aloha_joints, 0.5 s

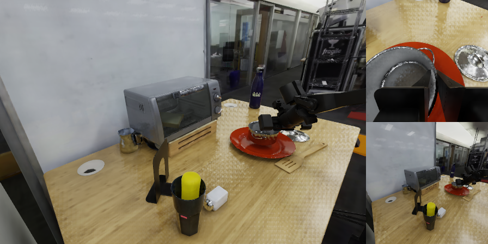R joints -20 121 94 -18 13 14, 519 -235 78, 57 -46 -68, -64 -77 -2, 5. Camera 246 482 423, 71 -57 -42, -64 -77 -3
[-0.355, 2.108, 1.645, -0.313, 0.233, 0.243, 0.06]

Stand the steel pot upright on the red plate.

[-0.355, 2.123, 1.627, -0.290, 0.230, 0.254, 0.00]
